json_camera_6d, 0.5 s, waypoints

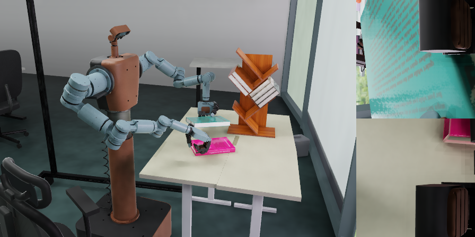R 97 169 1899, -41 84 36, -90 -44 1, 43, tips -75 -72 110, -79 -122 115, -58 -138 114, -14 -82 63, 5 -92 54. L 221 8 2249, 5 36 -93, -36 87 32, 20, tips -65 85 94, -74 119 110, -50 129 109, -12 83 62, 8 92 53. Camera 856, 0 -94 -34
{"right": {"position": [0.097, 0.169, 1.899], "rotation": [-0.162, 0.319, -0.934, -0.899, -0.439, 0.006], "gripper": 0.043, "thumb": [-0.075, -0.072, 0.110], "index": [-0.079, -0.122, 0.115], "middle": [-0.058, -0.138, 0.114], "ring": [-0.014, -0.082, 0.063], "little": [0.005, -0.092, 0.054]}, "left": {"position": [0.221, 0.008, 2.249], "rotation": [-0.930, -0.324, -0.173, -0.365, 0.873, 0.323], "gripper": 0.020, "thumb": [-0.065, 0.085, 0.094], "index": [-0.074, 0.119, 0.110], "middle": [-0.050, 0.129, 0.109], "ring": [-0.012, 0.083, 0.062], "little": [0.008, 0.092, 0.053]}}

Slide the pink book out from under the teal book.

{"right": {"position": [0.089, 0.184, 1.868], "rotation": [-0.166, 0.313, -0.935, -0.896, -0.443, 0.011], "gripper": 0.047, "thumb": [-0.075, -0.072, 0.110], "index": [-0.080, -0.124, 0.116], "middle": [-0.058, -0.138, 0.114], "ring": [-0.014, -0.082, 0.063], "little": [0.005, -0.092, 0.054]}, "left": {"position": [0.221, 0.008, 2.249], "rotation": [-0.930, -0.323, -0.173, -0.364, 0.874, 0.323], "gripper": 0.013, "thumb": [-0.065, 0.085, 0.095], "index": [-0.074, 0.120, 0.110], "middle": [-0.050, 0.129, 0.109], "ring": [-0.012, 0.082, 0.061], "little": [0.008, 0.092, 0.053]}}
